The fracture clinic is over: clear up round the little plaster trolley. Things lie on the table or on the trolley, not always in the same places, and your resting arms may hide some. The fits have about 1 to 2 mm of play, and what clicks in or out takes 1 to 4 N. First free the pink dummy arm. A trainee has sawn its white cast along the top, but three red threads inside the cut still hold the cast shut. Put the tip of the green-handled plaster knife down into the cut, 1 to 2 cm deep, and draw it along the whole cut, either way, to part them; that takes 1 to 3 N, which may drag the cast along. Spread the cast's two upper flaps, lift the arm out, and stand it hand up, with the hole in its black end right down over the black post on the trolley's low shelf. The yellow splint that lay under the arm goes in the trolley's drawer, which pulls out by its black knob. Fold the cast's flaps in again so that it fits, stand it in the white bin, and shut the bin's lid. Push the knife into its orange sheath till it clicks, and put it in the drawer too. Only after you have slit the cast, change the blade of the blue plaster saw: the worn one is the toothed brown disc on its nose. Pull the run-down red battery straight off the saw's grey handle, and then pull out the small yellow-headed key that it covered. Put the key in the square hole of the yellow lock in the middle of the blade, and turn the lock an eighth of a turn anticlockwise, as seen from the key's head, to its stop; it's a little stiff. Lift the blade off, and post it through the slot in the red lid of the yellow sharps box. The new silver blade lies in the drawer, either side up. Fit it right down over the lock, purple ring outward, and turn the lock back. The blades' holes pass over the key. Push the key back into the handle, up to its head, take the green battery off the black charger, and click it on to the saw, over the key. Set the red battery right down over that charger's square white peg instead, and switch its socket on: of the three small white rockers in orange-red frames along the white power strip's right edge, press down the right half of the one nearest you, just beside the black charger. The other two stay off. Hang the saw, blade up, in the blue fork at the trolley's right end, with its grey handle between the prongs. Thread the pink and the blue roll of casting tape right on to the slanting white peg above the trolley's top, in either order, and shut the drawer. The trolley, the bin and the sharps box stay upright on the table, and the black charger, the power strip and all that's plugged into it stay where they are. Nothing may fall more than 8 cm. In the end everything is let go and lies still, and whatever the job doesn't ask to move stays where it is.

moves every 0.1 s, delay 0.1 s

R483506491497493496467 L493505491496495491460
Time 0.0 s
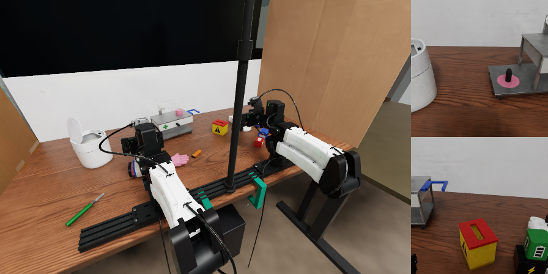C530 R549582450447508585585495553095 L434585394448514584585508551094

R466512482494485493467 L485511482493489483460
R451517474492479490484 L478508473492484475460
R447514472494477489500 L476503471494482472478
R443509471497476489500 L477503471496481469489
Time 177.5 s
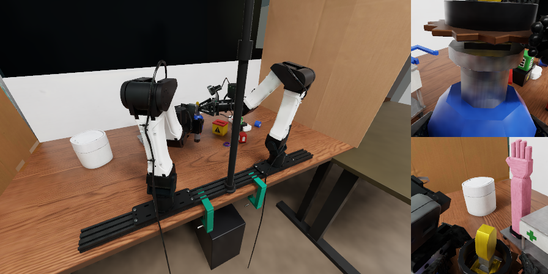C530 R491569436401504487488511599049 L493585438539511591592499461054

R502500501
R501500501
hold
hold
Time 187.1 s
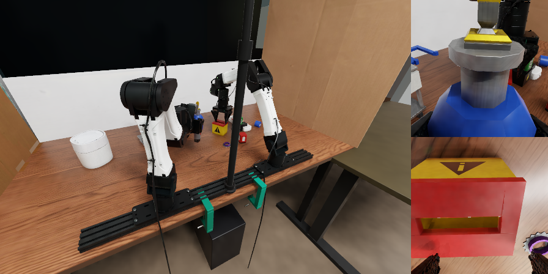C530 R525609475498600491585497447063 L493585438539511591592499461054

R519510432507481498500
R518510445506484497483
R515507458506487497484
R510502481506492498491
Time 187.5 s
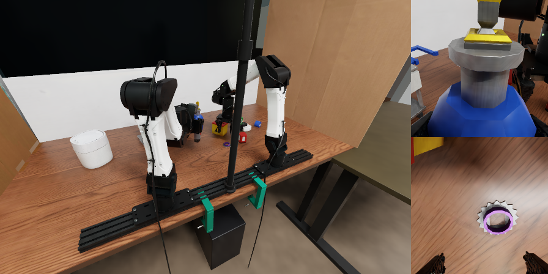C530 R530614452499600495593499463051 L493585438539511591592499461054

R507498494505496499500
R504506504505498500500
R503517504504498500500
R504514502503499499500
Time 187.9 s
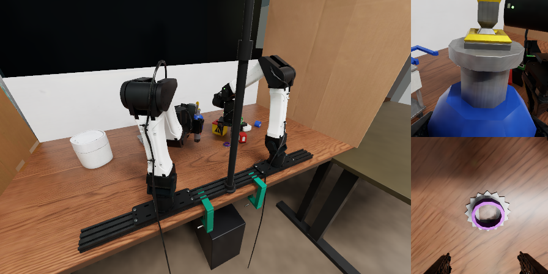C530 R531616449499600498594500467047 L493585438539511591592499461054

R506508500
R505504501
R504503501
R504503501
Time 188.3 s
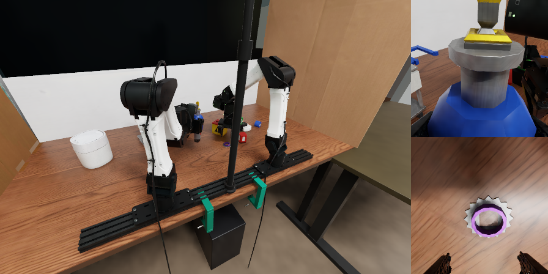C530 R531618449499600499595501467047 L493585438539511591592499461054

R504503501
R503502501
R502501501
hold
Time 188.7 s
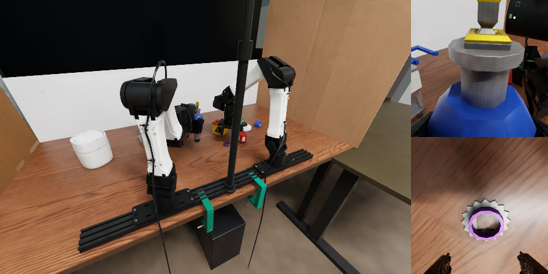C530 R532619449500600500595500467047 L493585438539511591592499461054

hold
hold
hold
R500505499
R500511499
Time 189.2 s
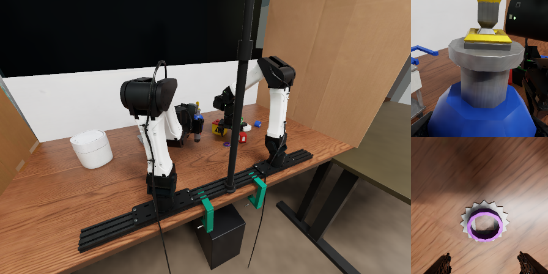C530 R532619449500600500595500468047 L493585438539511591592500461054

R501514499
R501514498
R501513499
R500512499
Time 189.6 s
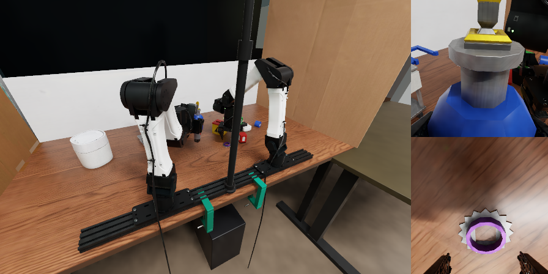C530 R532624449500600500595500468047 L493585438539511591592500461054

R500511499
R501511499
R500509499
R500508499
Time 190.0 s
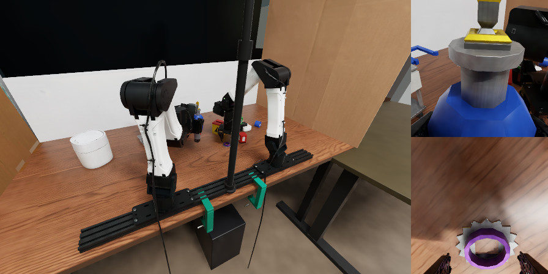C530 R532627449500600500595500468047 L493585438539511591592500461054

R500505499
R500502499
hold
hold
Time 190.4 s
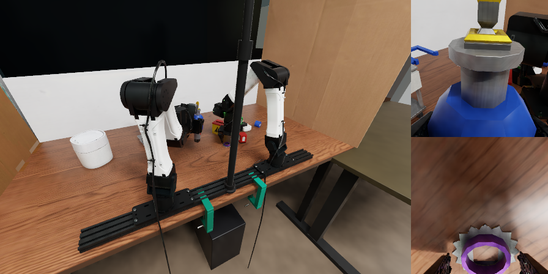C530 R532629449501600500595499468047 L493585438539511591592500461054

hold
R500500500499500500477
R500500500499500500477
R500500500499500500489
R500500500499500500491
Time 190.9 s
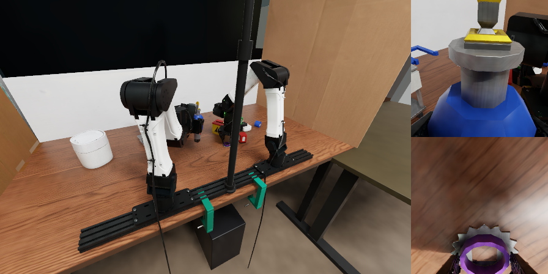C530 R532629449501600500595499468034 L493585438539511591592500461054

R499500500499500500491
R499500500500500500491
R498481500500499501490 L505505498501501509490
R498463499500498501490 L509510496503503517490
R488444499503486507490 L510515495505503526490
R475431502508475515490 L509518494506503531490
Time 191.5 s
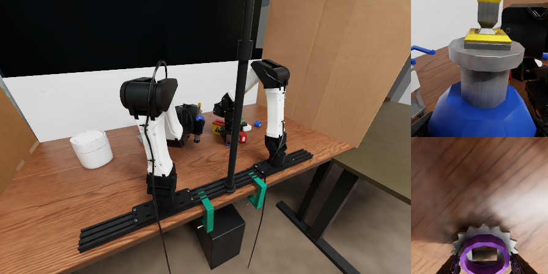C530 R535625446505600495595493470034 L495586437541513590590508458054

R469429497509465518490 L505520494505502530490
R470433492508460518490 L501518495505501527490
R471437488508458517490 L498514497503500518490
R472437487509457518490 L497512497500499511490
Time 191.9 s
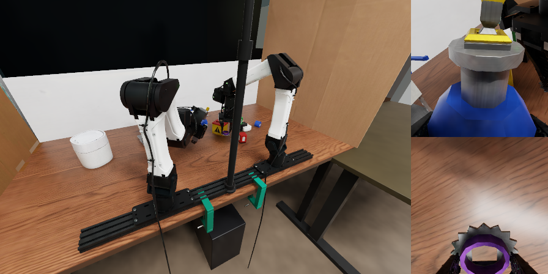C530 R528606445493600500600507501034 L498589436541518589583534455054

R472435487511456518490 L497511497499498506490
R472434486512456518490 L497509498498498504490
R473434485513456518490 L498508498498498502490
R474434484513456518490 L497508498
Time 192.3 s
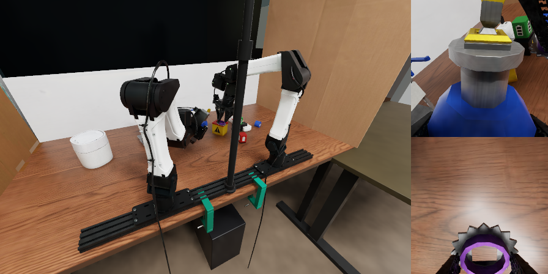C530 R521589441480598500588518543034 L498591436540519589580539455054

R475434483515457518490 L498506498
R475434482516457518490 L498505498
R480443483514463516490 L500503499
R484451485512469514490 L500502499
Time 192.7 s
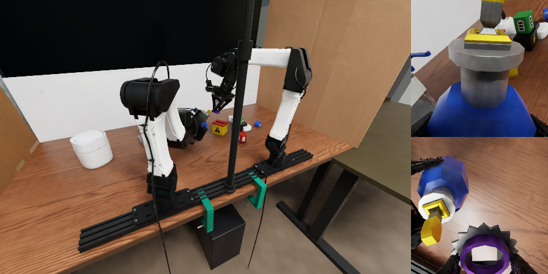C530 R514572437466594500560521577034 L497592436539521590581540456054

R491467489508480511490
R494478492505488508490
R491498493502493506490
R485510494502496506490
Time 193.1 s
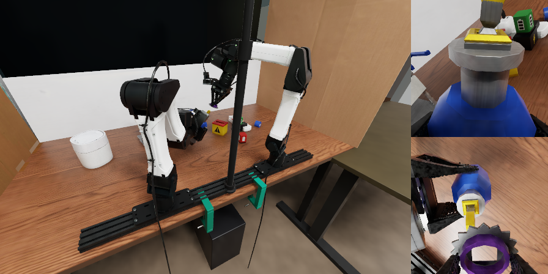C530 R511565435460592500543519588034 L497592435539521590581540456054

R488511493500497504490
R497505491
R499497495499500503490
R499496495499500503490
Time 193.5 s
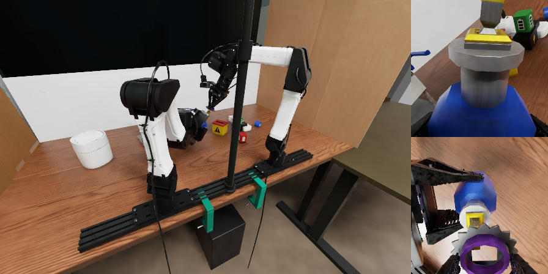C530 R508569435459591500539518590034 L497592435539521590581540456054

R499496495499500503490
R499496495499500503490
R499496495500500503490
R499495496
R500495497
R500496499
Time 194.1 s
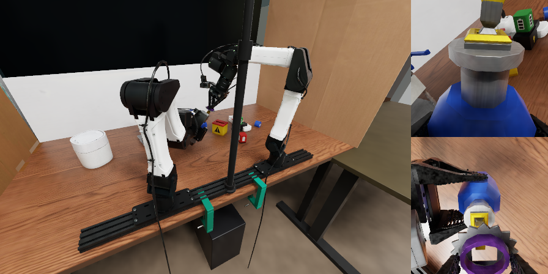C530 R508569434457590499539519590034 L497592435539521590581540456054

hold
hold
hold
R499503500
R499506500500500499490
